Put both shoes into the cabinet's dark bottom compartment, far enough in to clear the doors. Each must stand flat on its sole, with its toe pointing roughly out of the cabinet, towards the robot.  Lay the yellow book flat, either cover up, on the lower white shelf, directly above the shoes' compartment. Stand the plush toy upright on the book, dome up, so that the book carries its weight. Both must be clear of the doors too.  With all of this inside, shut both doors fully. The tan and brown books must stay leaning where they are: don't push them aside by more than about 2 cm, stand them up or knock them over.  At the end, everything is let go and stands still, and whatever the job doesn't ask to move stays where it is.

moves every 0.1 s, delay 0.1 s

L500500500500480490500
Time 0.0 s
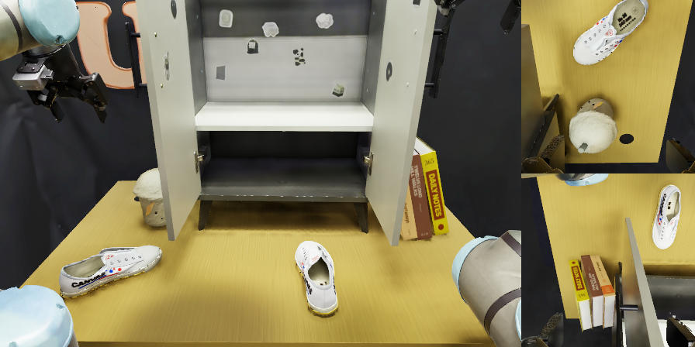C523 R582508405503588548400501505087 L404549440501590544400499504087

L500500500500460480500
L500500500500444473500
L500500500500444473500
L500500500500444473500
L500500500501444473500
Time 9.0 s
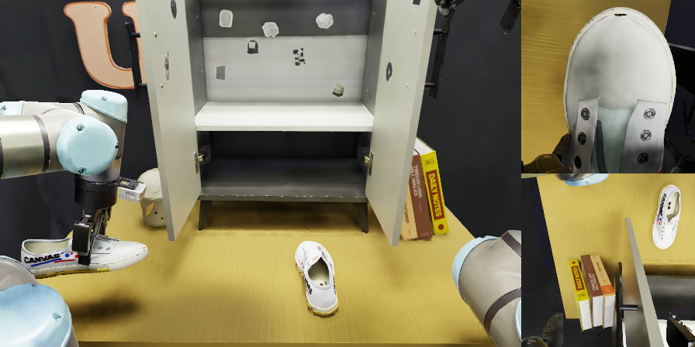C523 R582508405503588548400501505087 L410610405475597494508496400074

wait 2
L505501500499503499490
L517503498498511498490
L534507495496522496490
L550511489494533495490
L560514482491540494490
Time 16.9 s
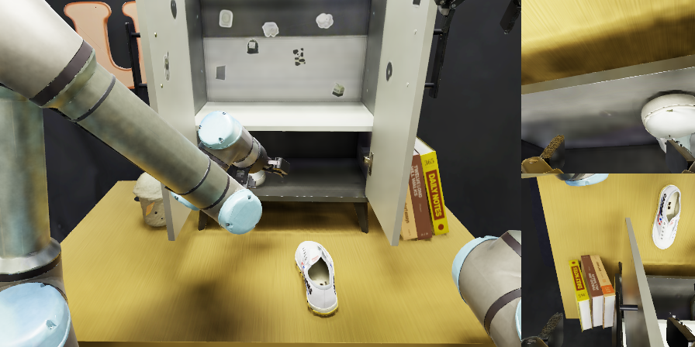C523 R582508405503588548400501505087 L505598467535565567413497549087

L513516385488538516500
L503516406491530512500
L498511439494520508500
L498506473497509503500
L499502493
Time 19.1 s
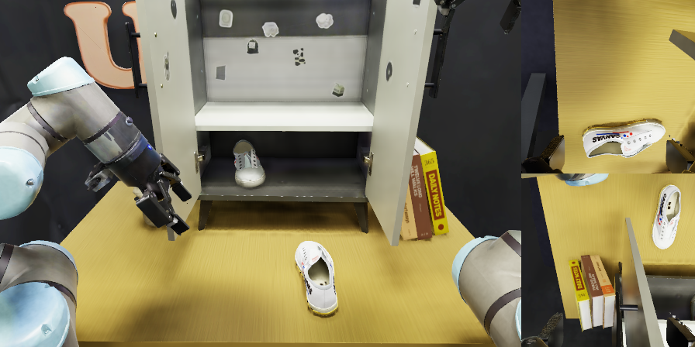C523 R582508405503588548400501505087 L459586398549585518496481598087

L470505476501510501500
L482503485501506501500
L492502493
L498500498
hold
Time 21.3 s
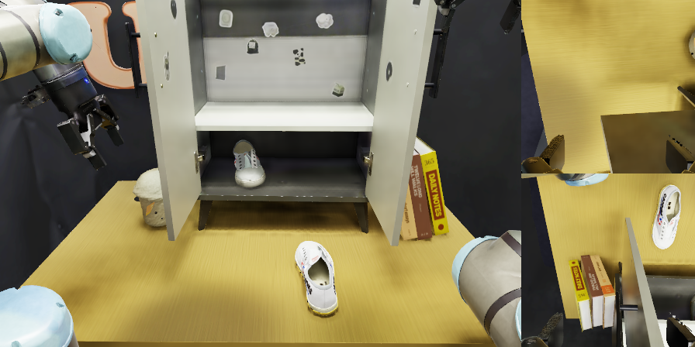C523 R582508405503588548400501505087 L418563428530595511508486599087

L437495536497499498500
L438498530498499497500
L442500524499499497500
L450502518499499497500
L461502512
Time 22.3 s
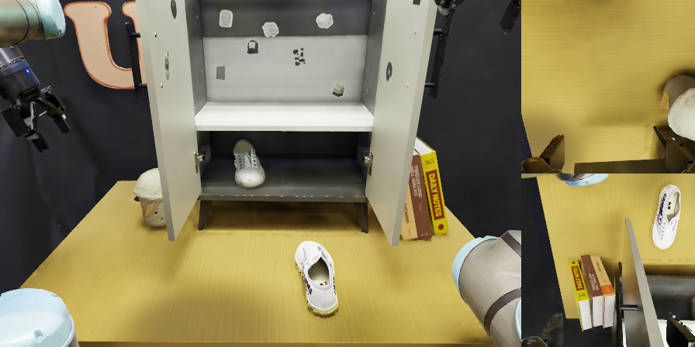C523 R582508405503588548400501505087 L386563443534594508505490599087

hold
R500501500
R501503500499502502500
R503506501499504505500
R506508501498506509500
R507510502498508511500
R509511503499509513500
R510512506500511515500
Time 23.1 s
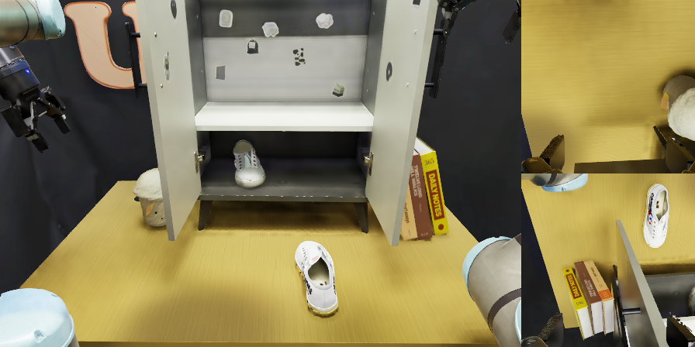C523 R584512405496589546402488514087 L386563443534594508505490599087

R512511507502511517500
R515509509503512518500
R518506510505512518500
R522504511508512518500
R524502511510512517500
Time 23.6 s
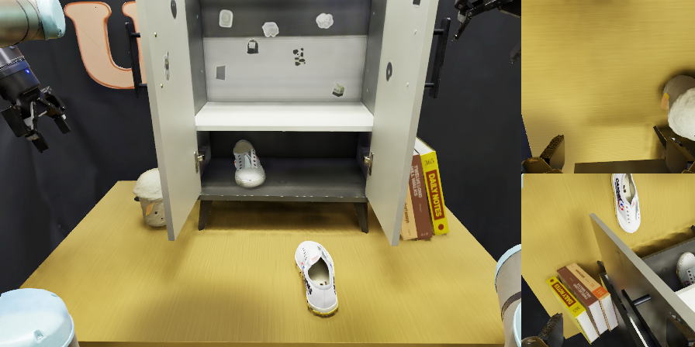C523 R590516409482582554413461530087 L386563443534594508505490599087

R527500510512512516500
R530498509513512514500
R531496506514511512500
R531495504514510510500
R530494502514510508500
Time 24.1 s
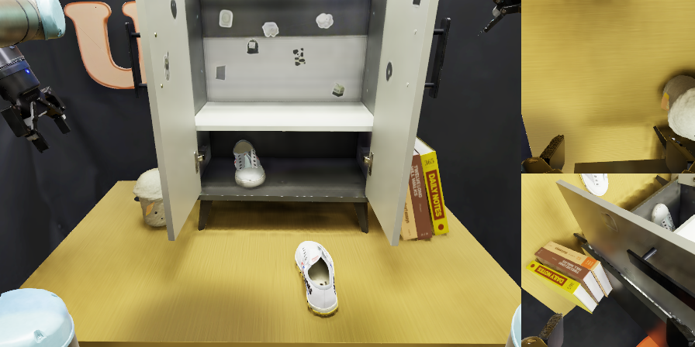C523 R603515412477564573429438533087 L386563443534594508505490599087

R527494500513509506500
R523495498511507504500
R518497497508505503500
R511498497505503502500
R505499499502502501500
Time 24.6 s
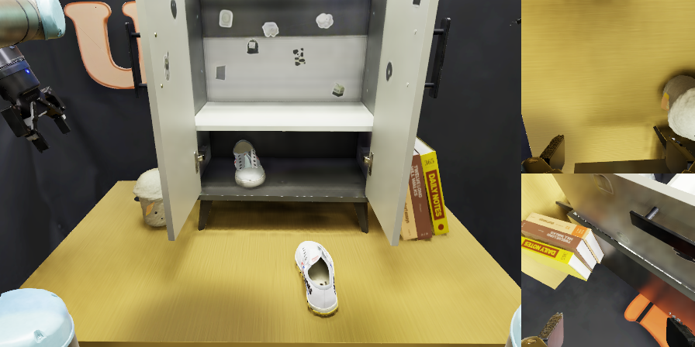C523 R613513412481551584437428529087 L386563443534594508505490599087

hold
hold
hold
hold
R498501503500499499500
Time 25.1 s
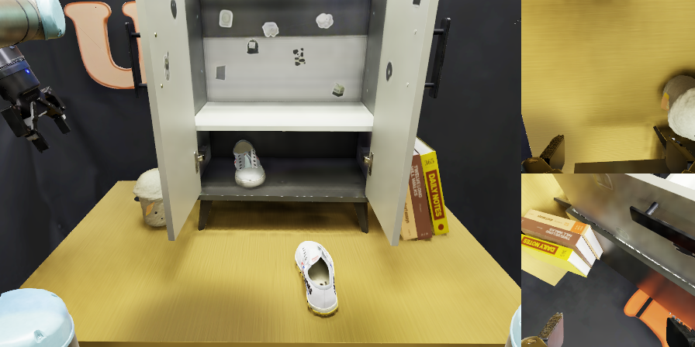C523 R613513412482550584437428529087 L386563443534594508505490599087

R493501512500498496500
R486503525501497493500
R479506539501495490500
R475512550501493487500
R476519561501491484500
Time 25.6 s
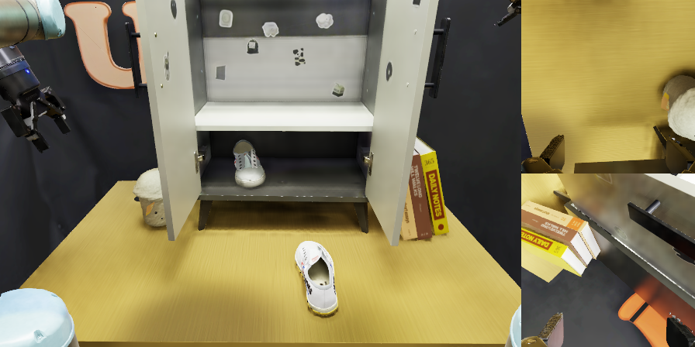C523 R607514424483552584428435525087 L386563443534594508505490599087

R477528569502490482500
R483538576502489481500
R488548578502489480500
R496557577502488479500
R504564573502488480500
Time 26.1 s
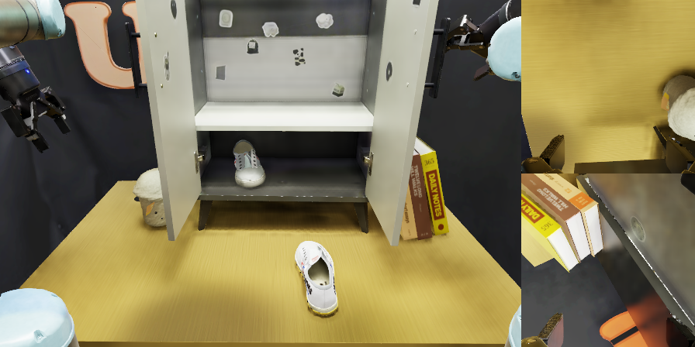C523 R600532457485554582409460509087 L386563443534594508505490599087

R512570566502488480500
R518572558502488481500
R522572547502489482500
R525568538502489484500
R525562528502491486500
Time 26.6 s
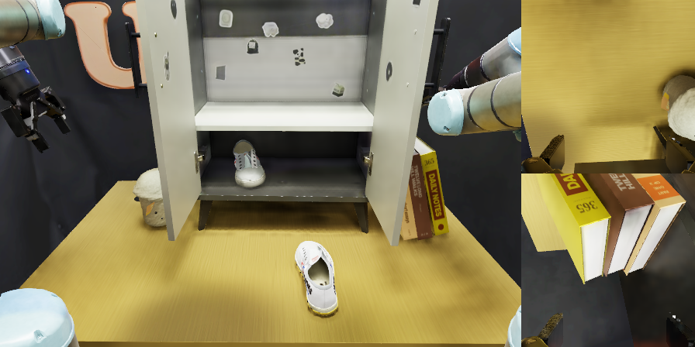C523 R607563482486557581401488491087 L386563443534594508505490599087

R523552520502492489500
R518540512501495492500
R513525506501497495500
R506511502
R503503501
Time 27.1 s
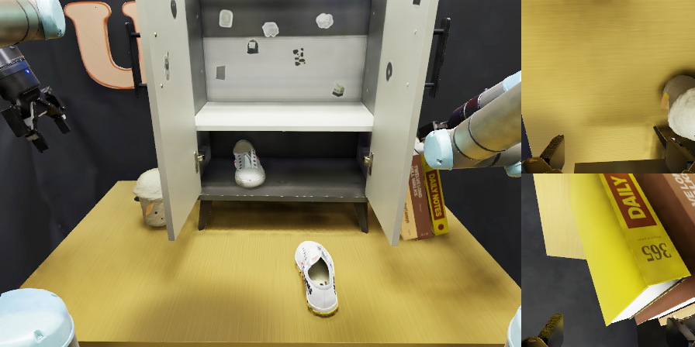C523 R614579487486557581401500483087 L386563443534594508505490599087

hold
hold
hold
hold
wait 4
R500500500500500500475
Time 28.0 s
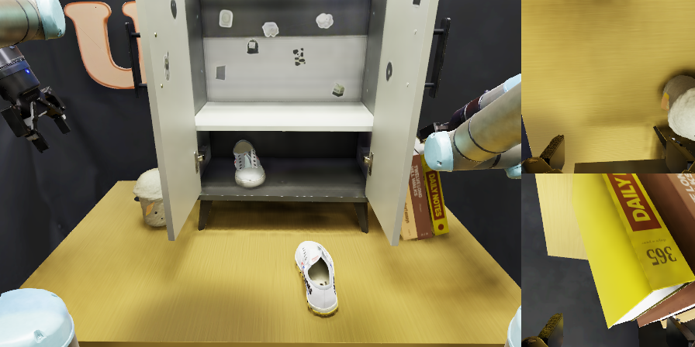C523 R615579488486557581401500483087 L386563443534594508505490599087

R499501500500500500475
R499502500500500500476
R498503500500500500492
R498504499
R498504499
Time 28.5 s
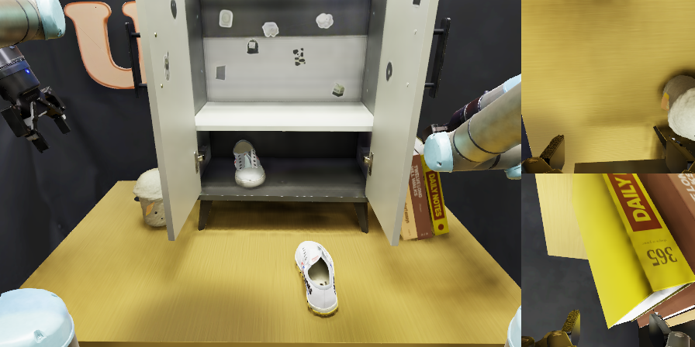C523 R614580488486557581401500483062 L386563443534594508505490599087

R499504499
R499504500
R499504500
R499504499
R499504499
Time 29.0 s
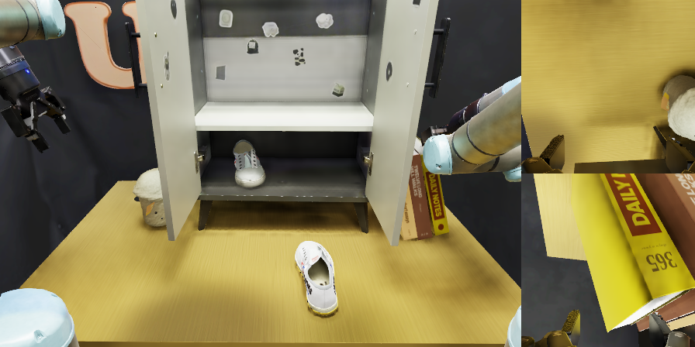C523 R614581488486557581401500483062 L386563443534594508505490599087

R499504499
R499504500
R499504500
R499504500
R499504499
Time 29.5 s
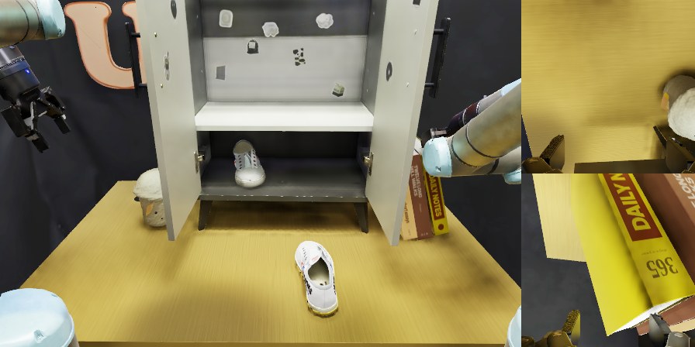C523 R614582488486557581401500483062 L386563443534594508505490599087

R499504499
R499504499
R500500500
hold
R500499500
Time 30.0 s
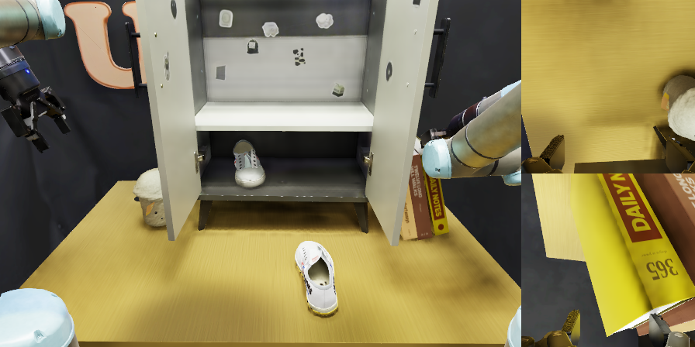C523 R614582488486557581401500483062 L386563443534594508505490599087

hold
R500500500
R500501500
R506500500
R512499500
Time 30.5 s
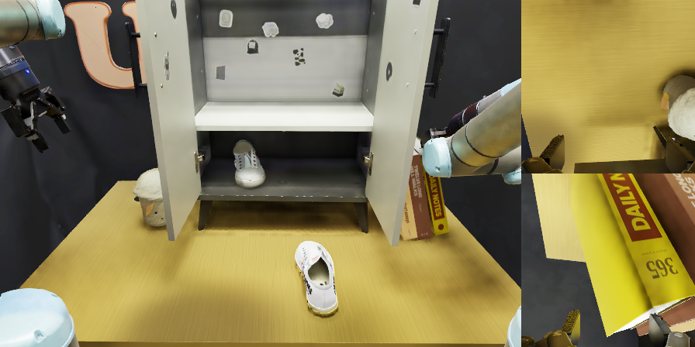C523 R614582488486557581401500483062 L386563443534594508505490599087

R517498500
R516498500
R514499500
R514499500
R515500500
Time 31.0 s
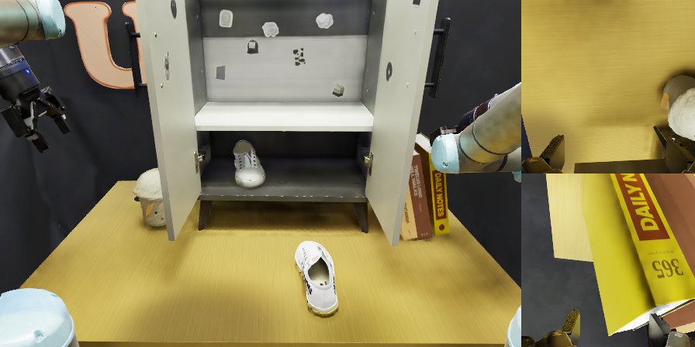C523 R621581488486557581401500483062 L386563443534594508505490599087

R517500500
R517500500
R513500500
R513501500
R514501500
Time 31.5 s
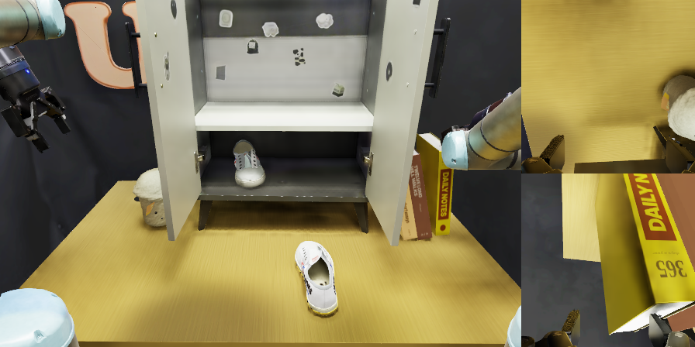C523 R628581487486557581401500483062 L386563443534594508505490599087

R517502500
R516502500
R511502500
R505497499
R499492498
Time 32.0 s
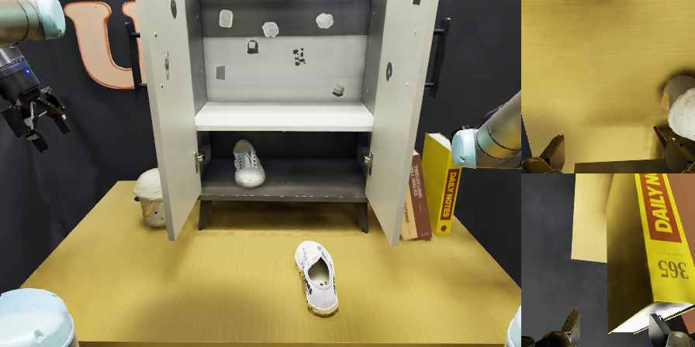C523 R633581487486557581401500483062 L386563443534594508505490599087

R496491495502501500500
R494493494504502500500
R492497493504502501500
R493498494503502501500
R493498494502502501500
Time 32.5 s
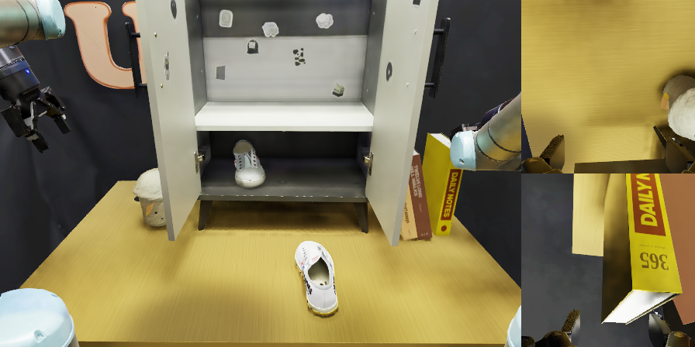C523 R631578485488554584401500485062 L386563443534594508505490599087

R494498495502502500500
R495498496
R496499496502501500500
R496499496
R496499496502501501500
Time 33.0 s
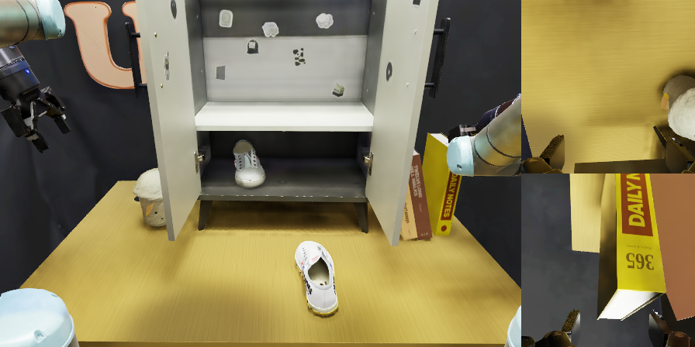C523 R629578483490551585401501488062 L386563443534594508505490599087

R496498497502501501500
R496499497
R496499497
R497499498501501500500
R497499498
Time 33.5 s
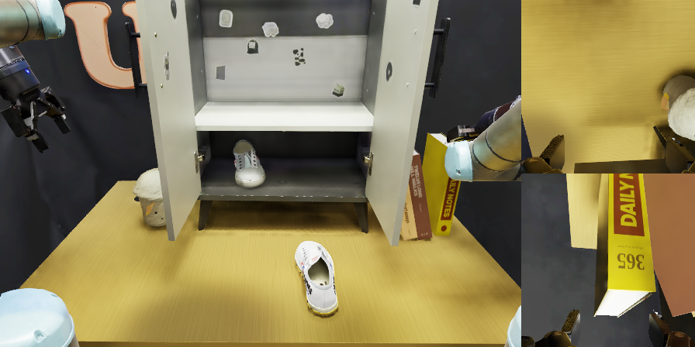C523 R628577482491549587401500489062 L386563443534594508505490599087

R497500498
R497500497501500500500
R497500497
R497499498501501500500
R498499498
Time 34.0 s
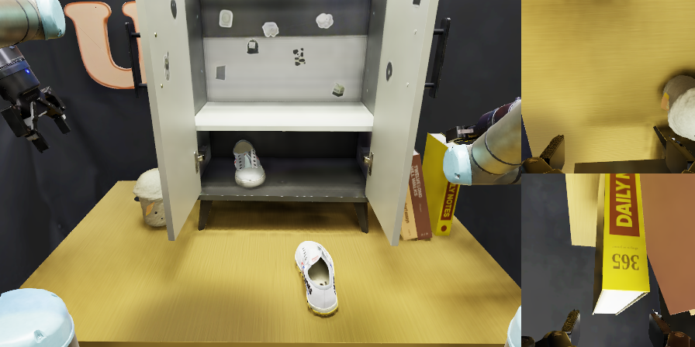C523 R627577481491548587401501490062 L386563443534594508505490599087

R497499498501501501500
R498499497
R497500498502501501500
R498500498
R498500499
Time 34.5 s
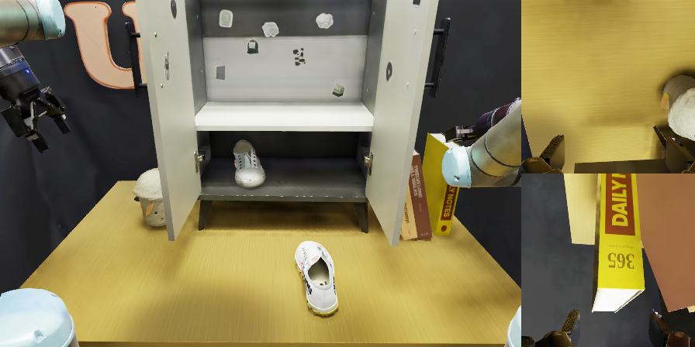C523 R626576481492546589400500492062 L386563443534594508505490599087

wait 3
R499504501
R500514506501501500500
R500529511502502500500
R500543514503504500500
R499551513503504500500
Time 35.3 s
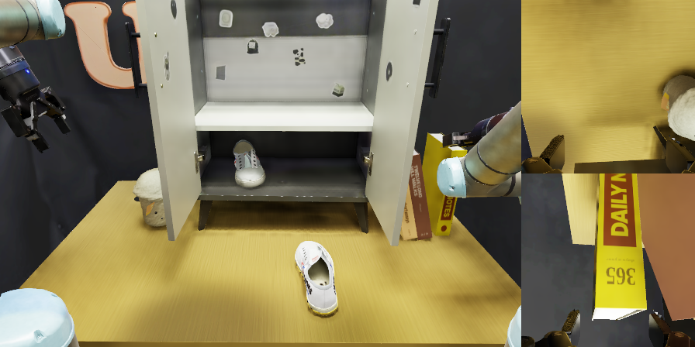C523 R626584484494544590400500494062 L386563443534594508505490599087

R500554509504505500500
R500552504504504500500
R500547499504504500500
R500537497503503500500
R500525497502503501500
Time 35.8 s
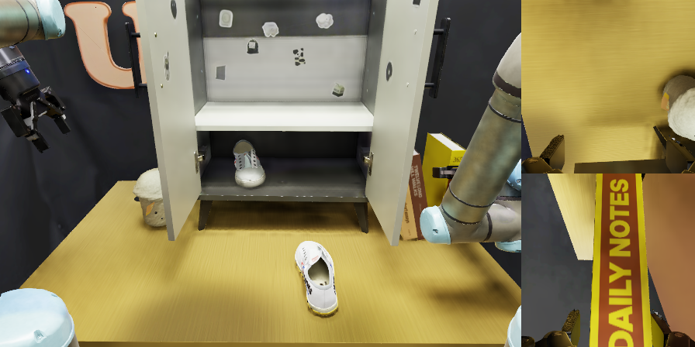C523 R626606485500538592400501500062 L386563443534594508505490599087

R500511498
R500503499
hold
hold
hold
R500500500500500499460
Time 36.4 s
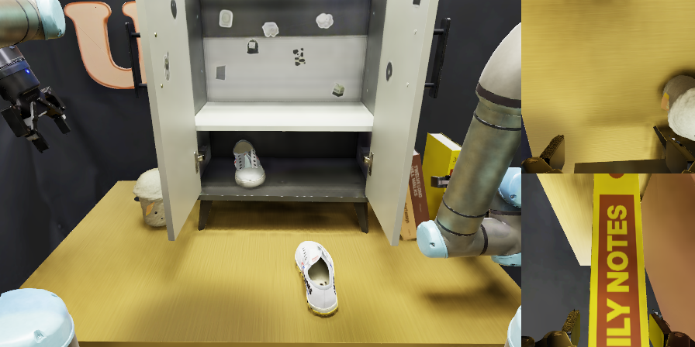C523 R626608485502537593400500502062 L386563443534594508505490599087

R500500500500500499460
R500500500500500500460
R500500500500499500460
R500500500500499500461
R500500500500500500461
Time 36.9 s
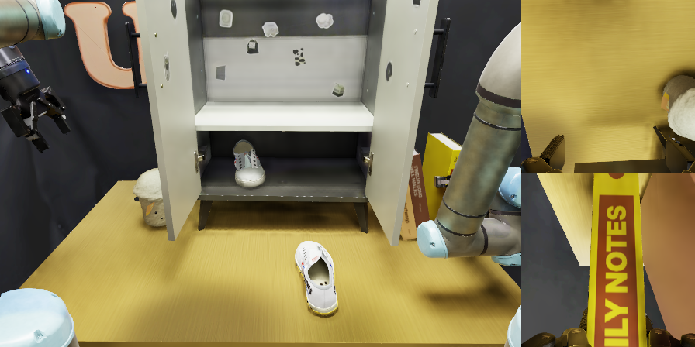C523 R626608485501537593400500501040 L386563443534594508505490599087

R501500501500501500461
hold
hold
hold
hold
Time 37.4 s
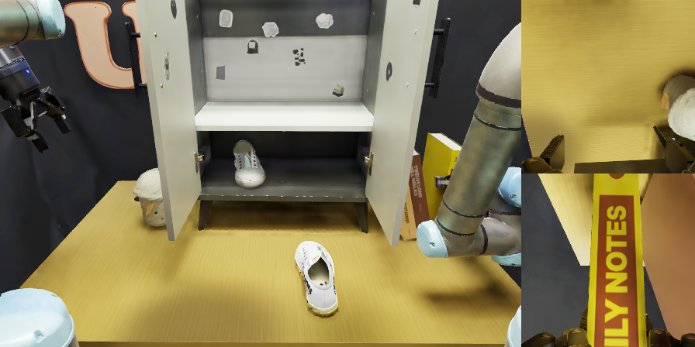C523 R626608485502537593400500502040 L386563443534594508505490599087

R501492500491500500490
R503485499483500500490
R504478498477500500490
R505479499478500500490
R505482499478500500490
R505484499477500500490
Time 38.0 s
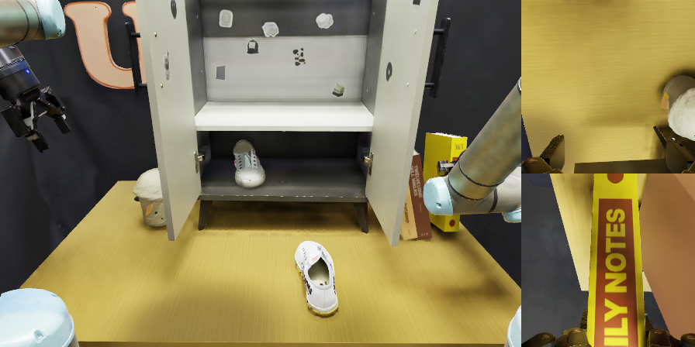C523 R628602484501565576400500501039 L386563443534594508505490599087

R504486499477500500490
R504486499477500499490
R513477482484506504490
R521467465490513507490
R524460451495519511490
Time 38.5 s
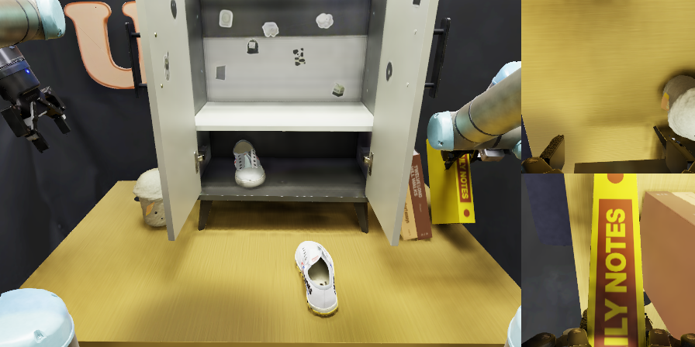C523 R632594478501584554400496508039 L386563443534594508505490599087

R519462450494518510490
R512461450495517511490
R508462450495517511490
R500461449495517511490
R496461448495517511490
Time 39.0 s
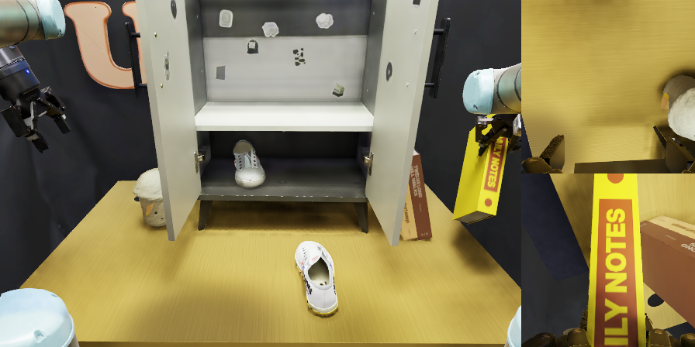C523 R637578455500589546408482536039 L386563443534594508505490599087

R487460448495516511490
R482461449495516512490
R476462452495514512490
R474463454495513511490
R469463457495511510490
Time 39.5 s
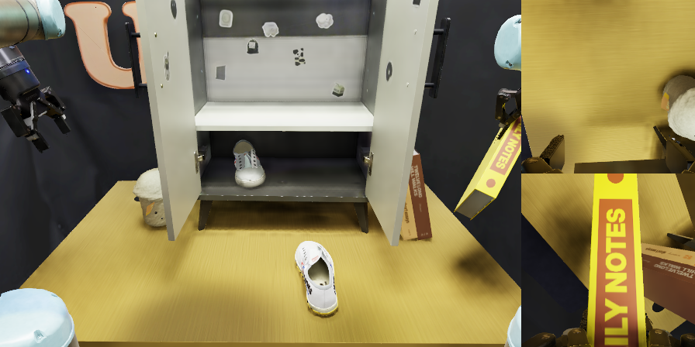C523 R628561433493592539424470558039 L386563443534594508505490599087

R466463458495510510490
R462463461496508510490
R461464462496507510490
R459463464495505509490
R458463465495504509490
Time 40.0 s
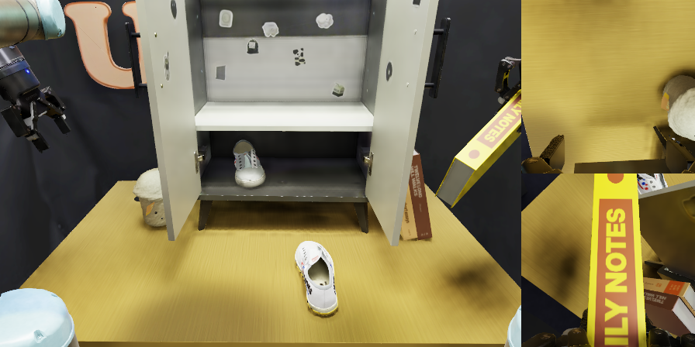C523 R611545415484593533437464569039 L386563443534594508505490599087

R457462467495501509490
R457463467495500509490
R456462467494498508490
R455461467494497508490
R455461469495495507490
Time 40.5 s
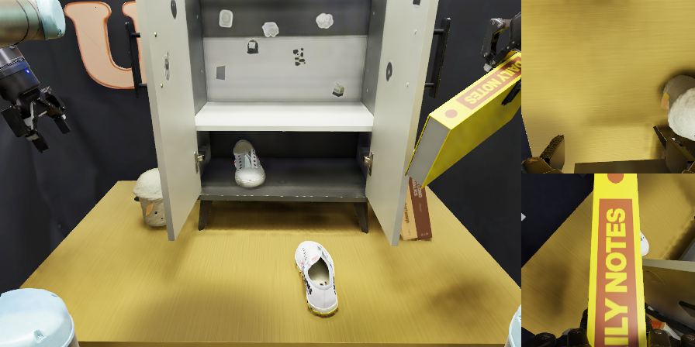C523 R591528401472593525442463572039 L386563443534594508505490599087

R457462470495494507490
R457462469495492506490
R457461468494491507490
R456461468493490506490
R457462468493489506490
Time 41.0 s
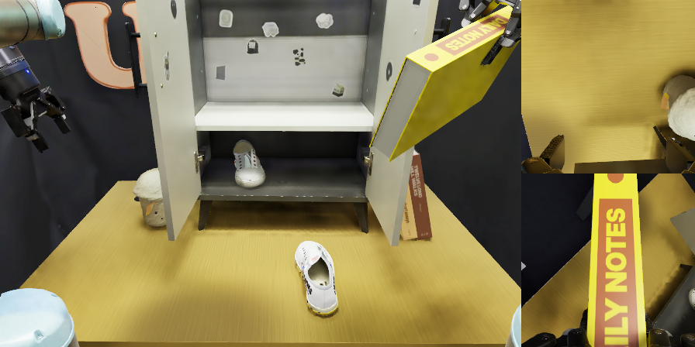C523 R572511387459590513438462568039 L386563443534594508505490599087

R458463466493488505490
R459464464494487504490
R474476476496492502490
R488489490498496501490
hold
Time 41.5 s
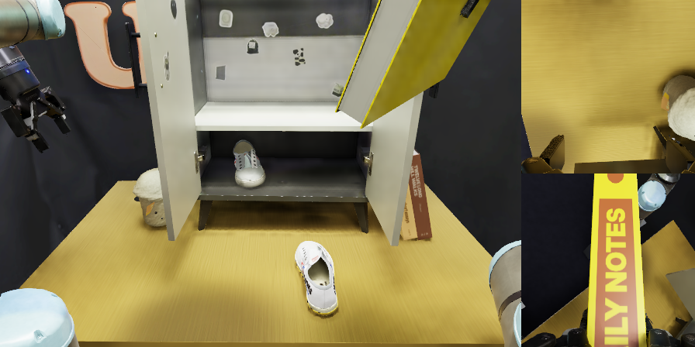C523 R557498376454589500430464562039 L386563443534594508505490599087

hold
hold
hold
R497501502501501500490
R491503508502502501490
R483506518504505501490
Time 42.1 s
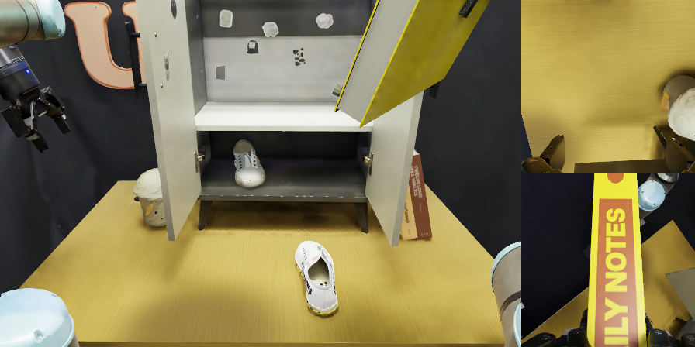C523 R556498377453589500431463562039 L386563443534594508505490599087

R474509528505507502490
R466513537506510502490
R461517544507511504490
R458519551509514505490
R457521556510515505490
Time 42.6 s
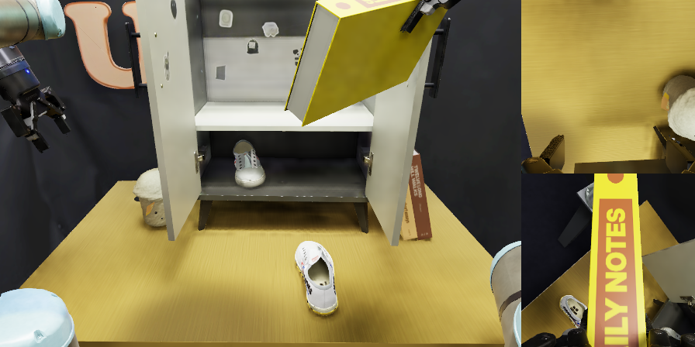C523 R542504394450585516442453567039 L386563443534594508505490599087

R457523559510517506490
R460525560510518507490
R465526559510519508490
R470526558511519509490
R476527555510519509490
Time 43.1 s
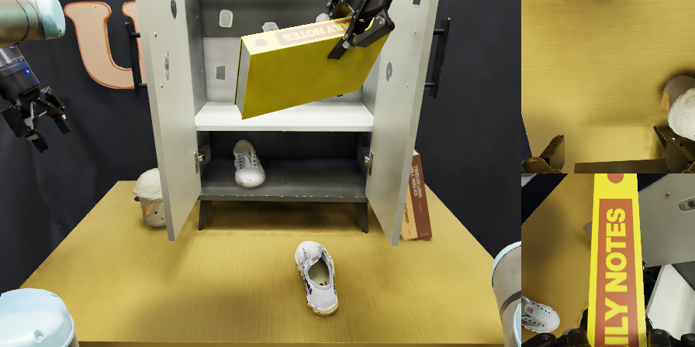C523 R525515420450575544468437571039 L386563443534594508505490599087

R482527552510519510490
R488526548509518510490
R494524542509517510490
R500522537508516510490
R504520531507514509490
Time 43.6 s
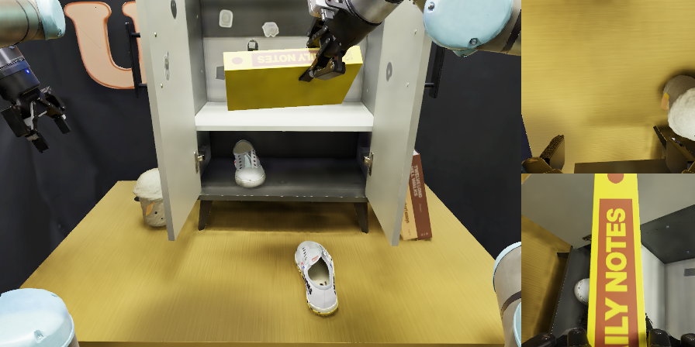C523 R520526441455559567497424565039 L386563443534594508505490599087

R506518525505512508490
R507514520504510506490
R507510514503508505490
R505506509503505503490
R503503504501502502490
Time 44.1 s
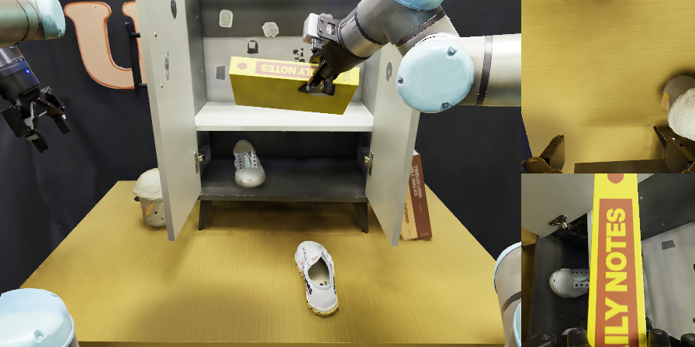C523 R522532449461550577514421559039 L386563443534594508505490599087

R501501502
hold
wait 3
R500499501
R497500503502500500490
R493501507503500500490
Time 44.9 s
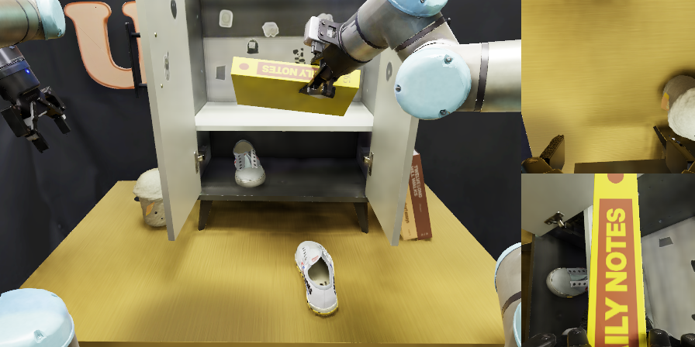C523 R522532450460550577515420559039 L386563443534594508505490599087

R489504512505499499490
R485507515506498499490
R484508519507498499490
R482510521508498499490
R483512523509498499490
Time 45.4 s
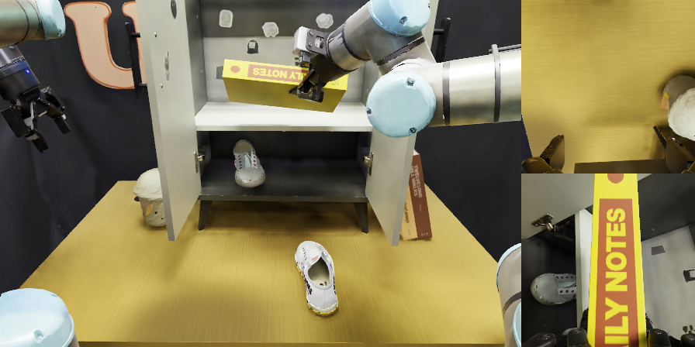C523 R516534457459542581513415551039 L386563443534594508505490599087

R484515524511498498490
R486516525511498498490
R488518525512499498490
R492519525512499498490
R495522523513500497490
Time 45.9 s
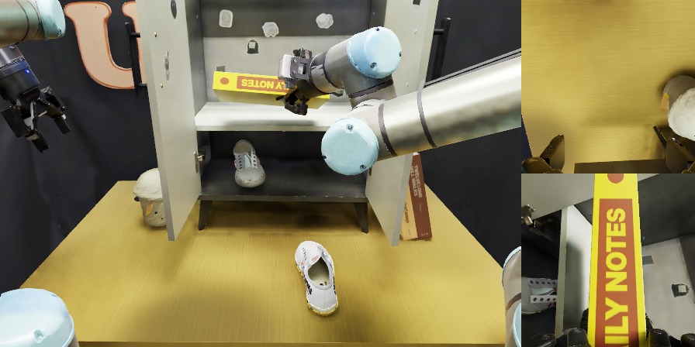C523 R510541468458528586509407535039 L386563443534594508505490599087

R499522522513500497490
R502524520513501497490
R506523518512501497490
R508523515511501496490
R511522513511501497490
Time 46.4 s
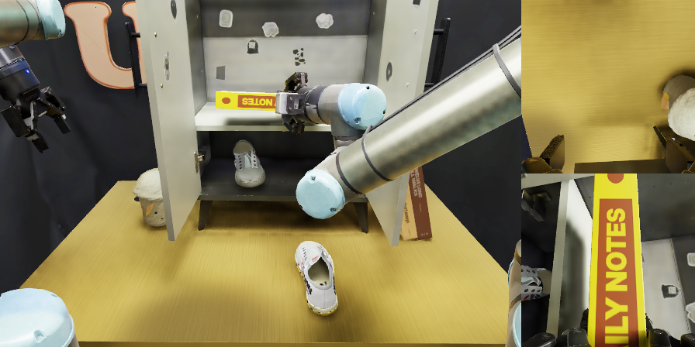C523 R511550477460513591505401516039 L386563443534594508505490599087

R512521511510502497490
R512519508509502497490
R511516506507502497490
R510514504506502498490
R508511503504501498490
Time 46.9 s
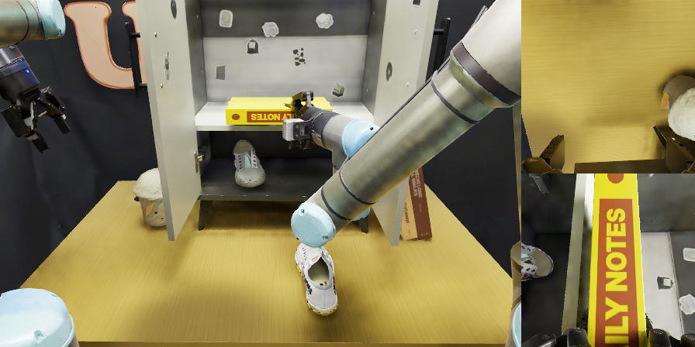C523 R516558481462502593501400503039 L386563443534594508505490599087

R505507501503501499490
R503504501
hold
hold
hold
